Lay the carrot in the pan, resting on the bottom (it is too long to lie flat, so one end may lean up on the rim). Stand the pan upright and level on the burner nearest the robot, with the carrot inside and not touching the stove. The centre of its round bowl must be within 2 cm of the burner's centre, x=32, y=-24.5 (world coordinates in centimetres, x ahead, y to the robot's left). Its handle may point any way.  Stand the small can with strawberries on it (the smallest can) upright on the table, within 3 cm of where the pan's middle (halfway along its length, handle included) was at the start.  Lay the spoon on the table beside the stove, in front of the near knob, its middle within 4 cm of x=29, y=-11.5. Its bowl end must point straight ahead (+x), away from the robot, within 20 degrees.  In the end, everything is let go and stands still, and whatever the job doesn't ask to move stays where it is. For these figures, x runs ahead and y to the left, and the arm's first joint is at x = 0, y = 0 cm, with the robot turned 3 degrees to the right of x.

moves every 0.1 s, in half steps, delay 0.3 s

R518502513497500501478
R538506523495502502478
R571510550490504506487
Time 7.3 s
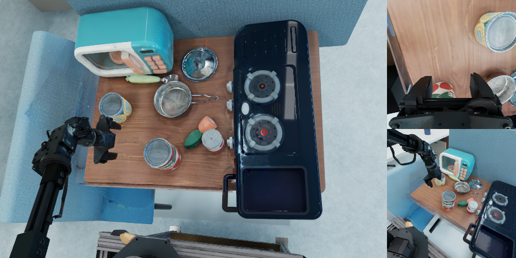C571 R415662290507599514517485597052

R603514566485506508500
R611524565483510507500
R601530554481510506500
R571536533483506507500
R548538517487506505500
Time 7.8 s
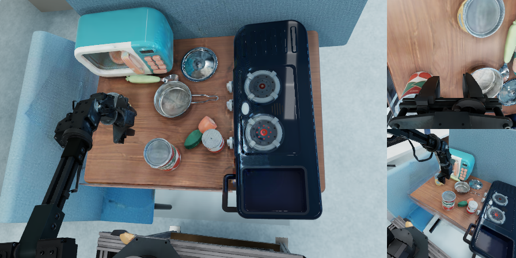C571 R428662302503599511513489599031

R527546500489504504500
R513554495492502503500
R505552494
R502544496497500501500
R500526496
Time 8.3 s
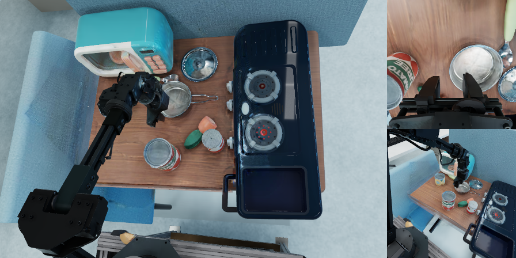C571 R441670309500600501516499599031

R501514494
R501506494
R501506494
R501506494
R499506493
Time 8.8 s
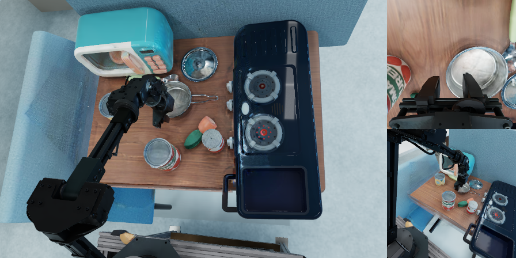C571 R442676309500600501516499599031

R500504496
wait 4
R500512500
R501524498
R504534497498502499500
R502540496
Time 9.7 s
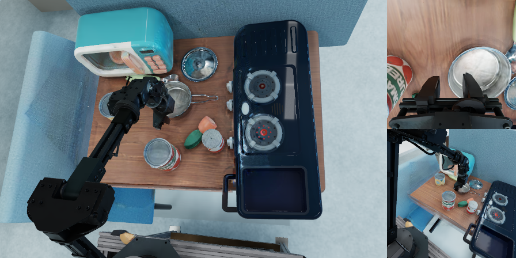C571 R442677309500600501516499599031

R501534498
R500526500
R501512503500500500469
R501504503502500501469
R501498503503502499483
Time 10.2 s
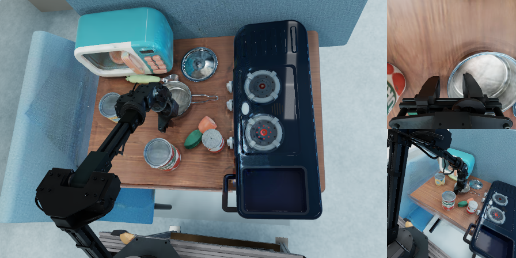C571 R442684309500600500516500599031

R500498500501500498493
R500500500500500500493
R500498500500500500493
R502476510505500498493
R501454521513500497493
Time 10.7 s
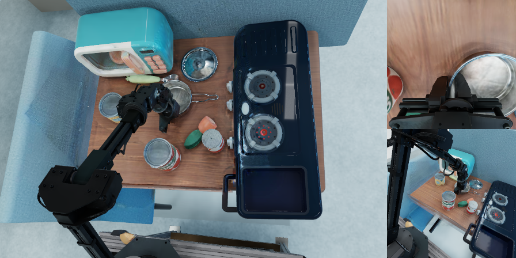C571 R442686309500600501516499599008

R499434520512500499493
R499418515510500498493
R500424504503500499494
R498444490493500501494
R499464497
R502482501503500499495
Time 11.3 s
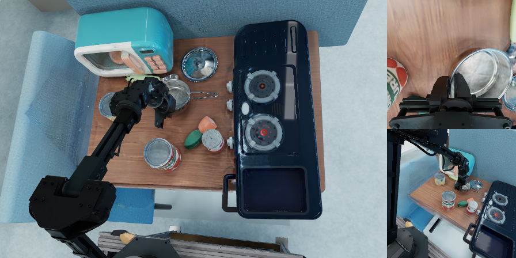C571 R442677310500600502516498599007

R500492500
hold
hold
hold
hold
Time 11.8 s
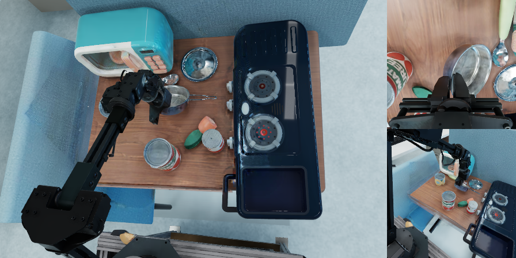C571 R442670310500600503516497599005

R500522487496500500497
R499544475493500501497
R499550479493500501497
R500560482491500500497
R502556487491500500496
R501554489490500502496
R501542489490500502526
R499530488491500500525
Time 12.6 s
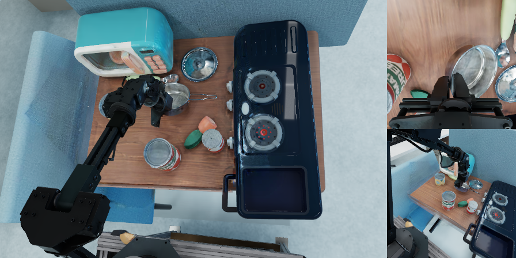C571 R442673310500600507516493598005

R499518493496500500519
hold
hold
R503500504
hold
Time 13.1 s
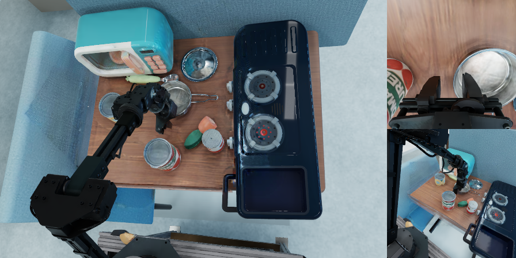C571 R442681307499600500517500599030

hold
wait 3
R492504512
R485508522500496500500
R488518510
R493524496497498501500
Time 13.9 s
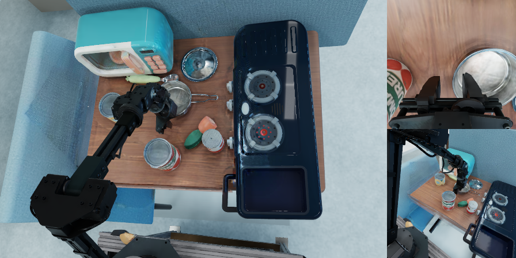C571 R442681307499600500517500599030

R496522494
R496518500
R496514498498498499470
R496508498498498499470
R496504498500500500483
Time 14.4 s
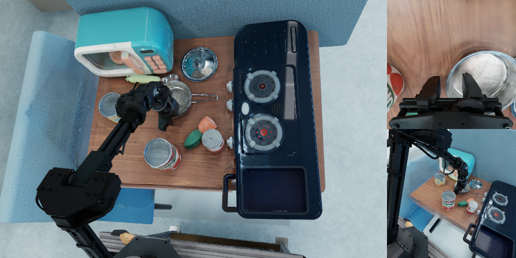C571 R442684309500600501517499599030

R496502498499500502493
R496502498497500501493
R497504496497500501493
R498480508504500500493
R499458520510500498493
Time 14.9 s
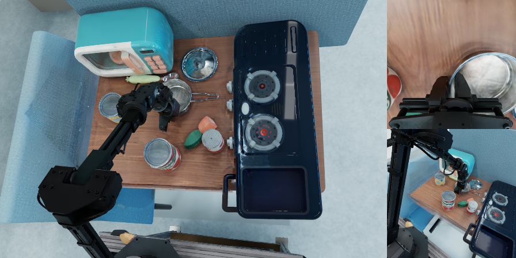C571 R442685310500600502516498599008

R506434519512502499493
R514418512510504498493
R510418507507502499493
R502434496499502502493
R499462497
R502476505
R501482507
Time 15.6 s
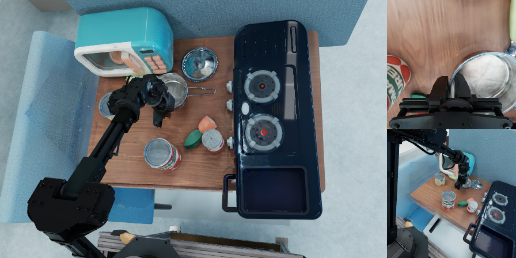C571 R442675309499600500516500599008

R502484505
R502482505
R502484505
R502488505
R501492503
R500496500
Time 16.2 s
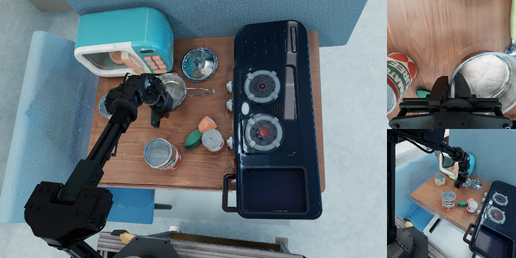C571 R442672309499600499516501599008

hold
hold
hold
R516496490
R533490478498502499493
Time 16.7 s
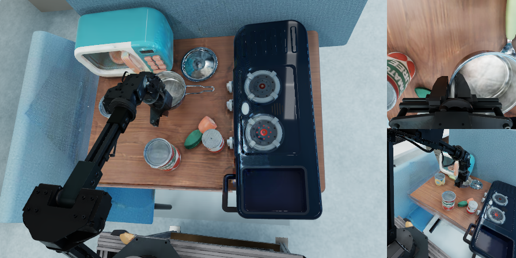C571 R442671309499600501516499599008

R567484459498508499493
R594482444498512499493
R612486439497520501493
R619488438500522500493
R619498438499522502493
R619502440497522501493
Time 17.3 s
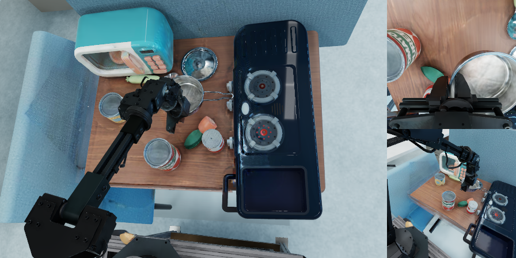C571 R455667302500600501522499598008

R610506443499520502493
R605510445499518502493
R577516456499514502493
R554520466496508503493
R531522482
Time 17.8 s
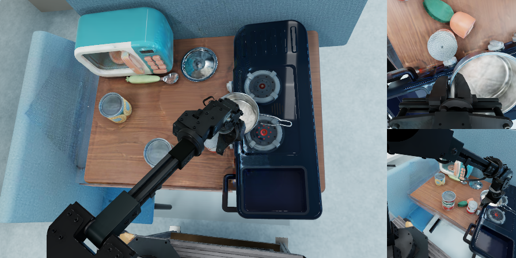C571 R483665289501600501537498593008

R520526492
R509534491
R502540492
R495530496498500504519
R494520495498500504519
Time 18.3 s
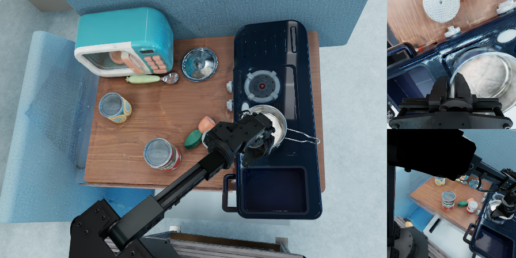C571 R493668283500600500542500591008

R496514498498498504515
R495514497
R495512497
R495512497
R496512498
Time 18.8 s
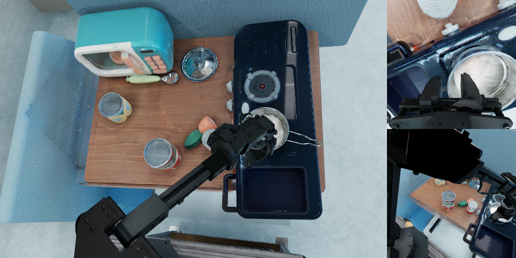C571 R494670283501600501543498590025

R497508496
R498504499
hold
hold
R509472509505500494500
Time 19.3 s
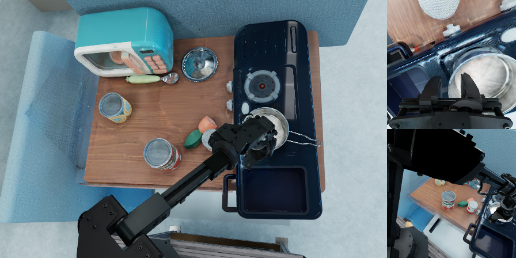C571 R494671283500600501542499591025

R516442517511500487500
R490416539510496494500
R462400559509494500500
R430446579504488515517
R404500591498482526517
R399528597500478531510
R403542597502476532500
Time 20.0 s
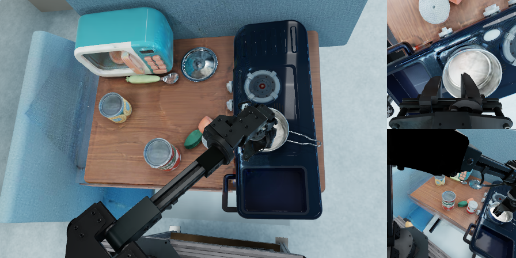C571 R492659288498600504542497591029

R410540596506478529500
R410540596508478529500
R409542596508478529500
R407544595508478529500
R417542578505482522500
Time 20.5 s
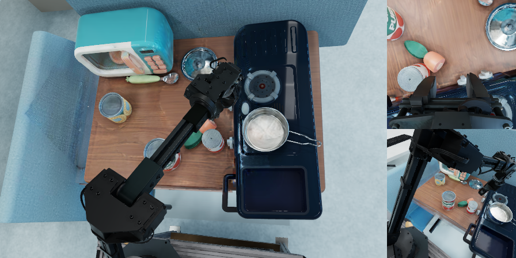C571 R471665311472596507528501596042

R431538564504488515500
R448528543502492510500
R464520529499494506500
R476518517
R485520513
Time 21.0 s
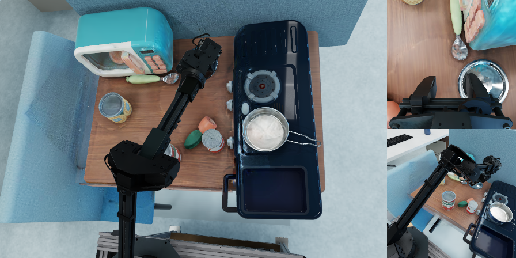C571 R454673330453588509515498599042

R488514507
R491504505
R491498505
R491496505
R491496505
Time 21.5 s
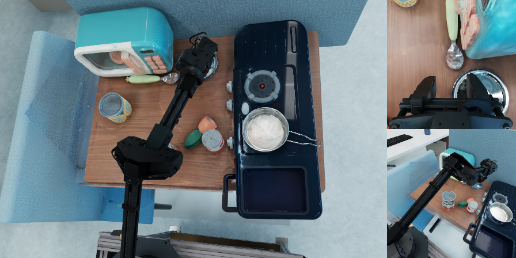C571 R451678333451587507513500599042

R491496505
R492496503
R495498502
hold
hold
hold
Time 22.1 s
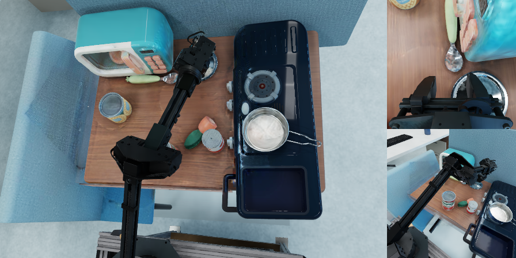C571 R450678334451587507513500599042

R494514508503498499500
R488528514504494497500
R480538510503490499500
R477544502497488501500
R479536497497490501500
R487530496498494499500
R494518495500496500479
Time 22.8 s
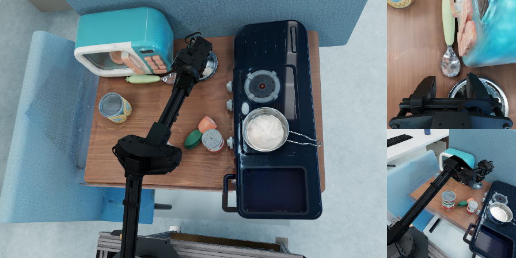C571 R448682335451587506511499599042

R497510496500496500479
R499506497500498500488
R501506498
R499506497
R499506497
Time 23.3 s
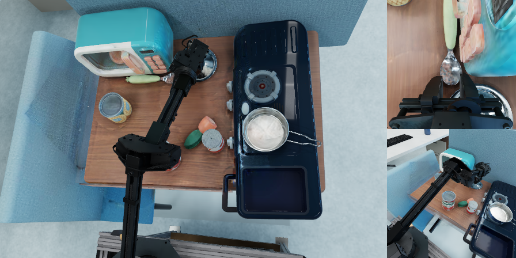C571 R446685336450587505508499600023

R501506498
R501504498
R499504497
hold
hold
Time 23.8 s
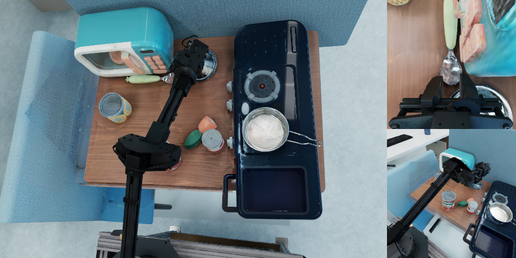C571 R446685336450587505507498600022

hold
hold
hold
hold
hold
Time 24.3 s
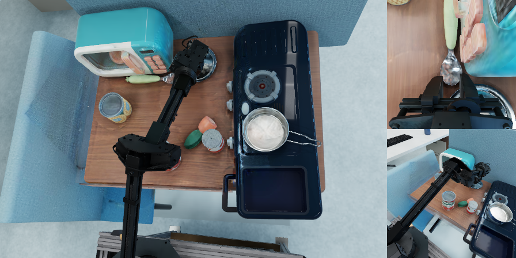C571 R445685336450587505507498600022

hold
R495494488496502503500
R491488478494504504500
R490488475496510503500
R491490478500514500500
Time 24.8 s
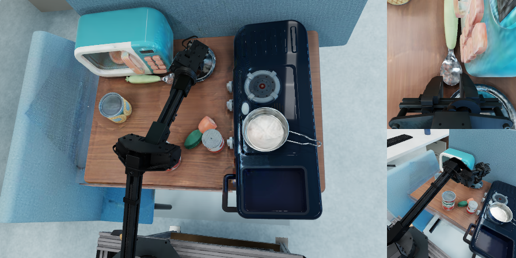C571 R445686335450587505507499600022

R491488478500522500500
R491490478500526500500
R496492485504526497500
R503490495507526495500
R503490499504516497522
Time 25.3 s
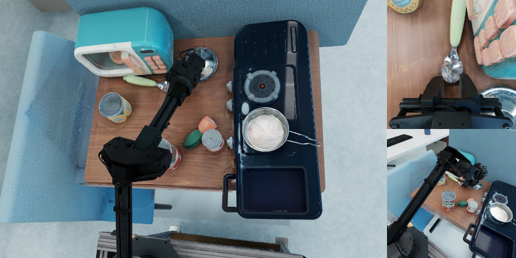C571 R443686329450586508519501598022

R500492500502506501522
R501492503500504500514
R501492503
R503492504
R503492504
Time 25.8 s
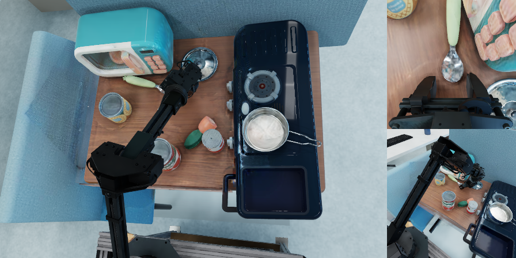C571 R442686327453587517531498595043

R501494503
R501496503
hold
hold
hold
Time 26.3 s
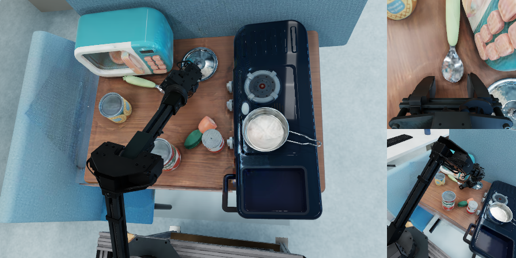C571 R442686327453587517532499595044

R490498502501500503500
R479496501501502507500
R476496504502506510500
R475496506502508510500
R482496509505508504500
R487500509504506502500
R492498507504504502460
R494498504502502501460
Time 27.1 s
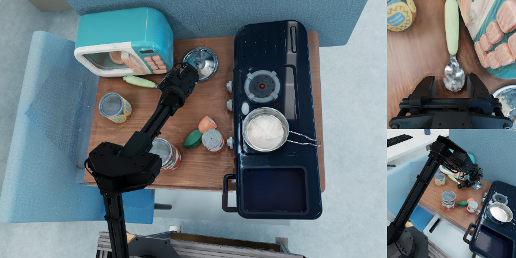C571 R439686328450584519536500593044

R497498501502500501470
R499498502502500501471
R499498502500500500471
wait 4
R510494480499502502490
R519490460498504504490
R522488442498512504490
R521486435500518504490
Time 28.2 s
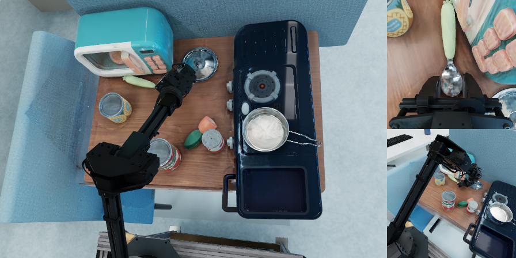C571 R437686328449584521538500592031

R524492438502520501490
R528496451503520499490
R528498474505516494490
R530500488507512490490
R522500495505506494517
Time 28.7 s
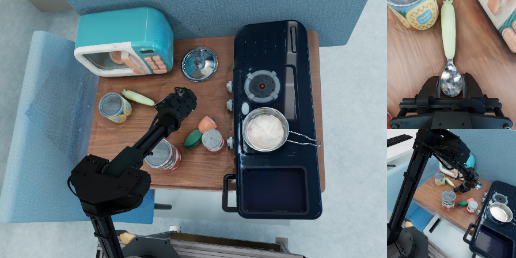C571 R437686314449582524547503588031

R514498498503502499517
R512498499501502498514
R510498498
R510498498
R509498500
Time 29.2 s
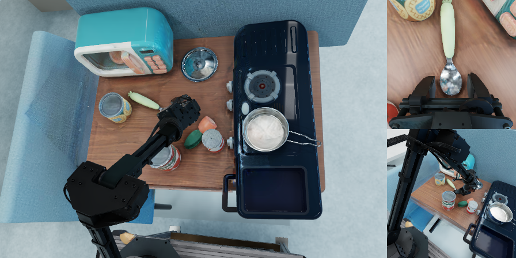C571 R440686312453583529553499585045

R507498499
R504500500
R503500499
hold
hold
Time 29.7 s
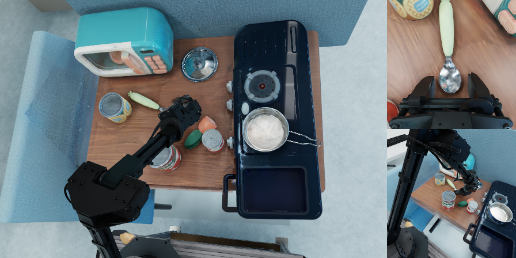C571 R441686312454584530553499585046

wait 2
R504480502501500498507
R505464503502502496507
R524440492493514492500
R542426478483528489500
R553432470472542489500
R553442464464550487500
R555458460464556482500
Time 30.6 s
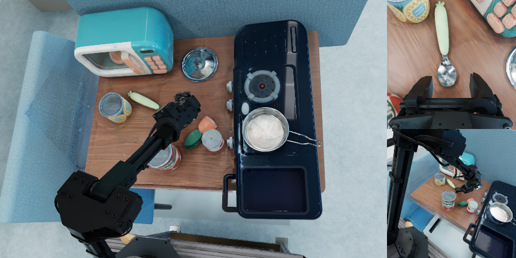C571 R445678311460586531560499580051

R555466460466558479500
R558472459469558476500
R561474458475558474500
R548484457478546480500
R537494456479534488500
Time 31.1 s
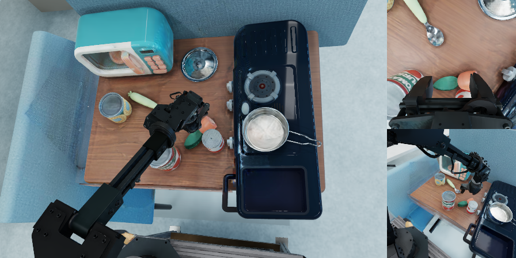C571 R458668300484598514591509541051

R526508466486520493500
R518516478492508498500
R511526487496504500500
R507530495
R502522496
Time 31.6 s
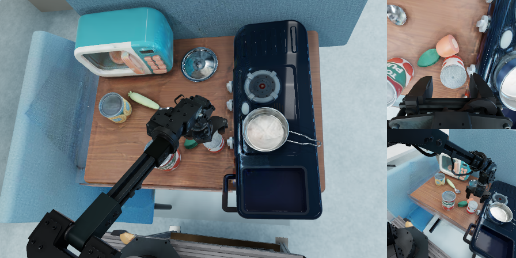C571 R467665292499600502599501511051

R500516496
R500510496
R501508498
R502510496
R501508498
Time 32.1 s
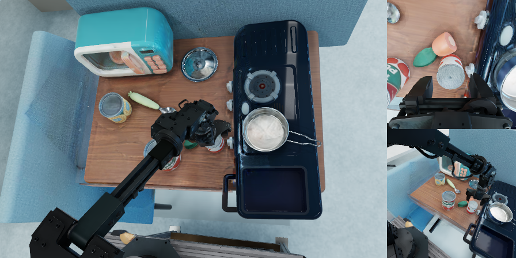C571 R468667292500600503600500510051

R501506498
R499504497
hold
hold
R493516501497498501500
R485530504497496501500
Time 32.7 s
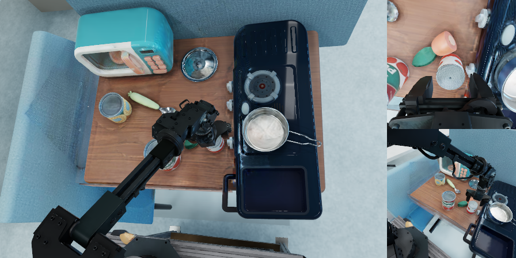C571 R468668291500600501600500510051

R486544502
R490548497
R496540500
R494530504501500503500
R496516505502500501460
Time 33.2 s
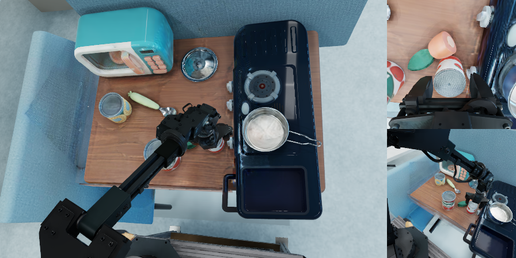C571 R469674291500600501600500509051

R494506504502500501460
R493502501501500503460
R493502501499500502460
R495502502500500500460
R498476513507500499490
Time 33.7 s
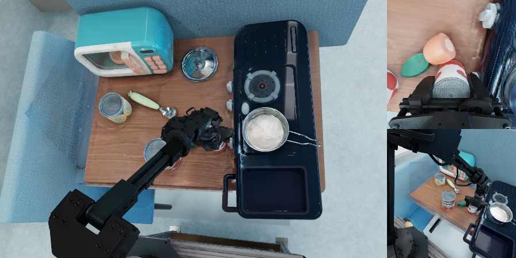C571 R469679291500600501600499509043

R504450524513498495490
R506440510506500496490
R504438491499504502490
R504456495
R505476503
R504486506
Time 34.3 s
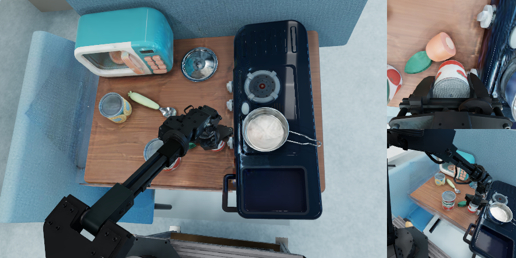C571 R469675291500600501600500509043

R503486504
R502488505
R502488505
R501490503
R501492503
R500496500
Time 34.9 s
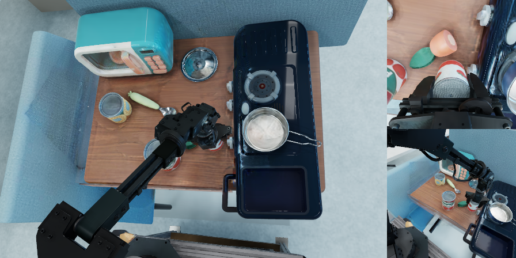C571 R468671291500600501600500509043

hold
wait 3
R489486523505496498490
R478468549509492495490
R458466568502486496490
R437472578493480501490
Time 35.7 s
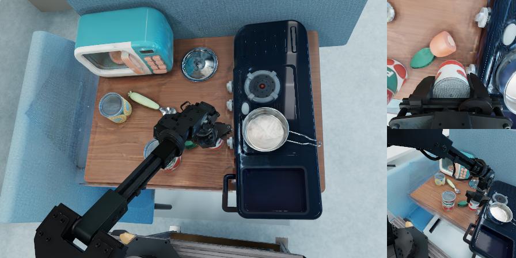C571 R469670291500600502600499509043

R427514585490476502490
R427558585488476501490
R441574565490482502490
R456568550493486501490
R475556528496492498490
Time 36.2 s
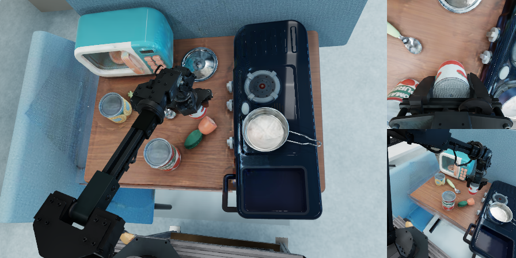C571 R459663309501600505598498519043

R485548517
R491546505
R496544498496498500490
R498532495496500500514
R498520495496500500510
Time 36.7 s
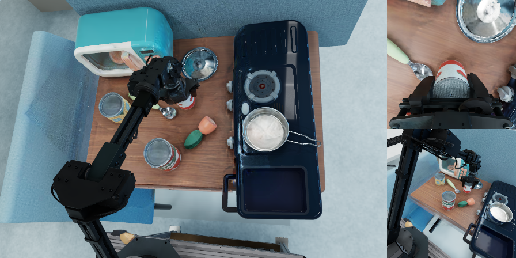C571 R451675318500600502597500526043

R499512497496498498509
R499512497
R497512496
R497512496
R498510499
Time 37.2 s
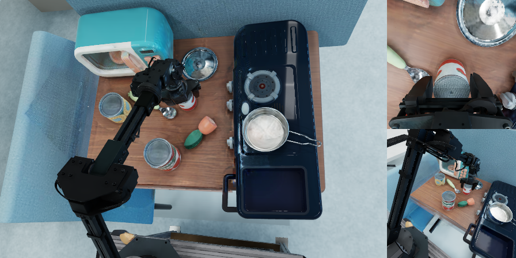C571 R451678319500600502597500526051

R501506498
hold
hold
hold
hold
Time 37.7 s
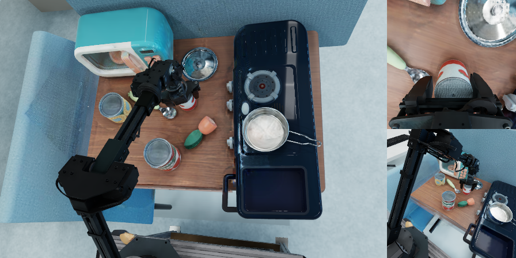C571 R451679318500600500597500526051

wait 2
R501470512507500499500
R502440523514500498500
R511404514512500499500
R521368503510502498500
R525394481503466499500
R521438461496430500500
R524476452490420502500
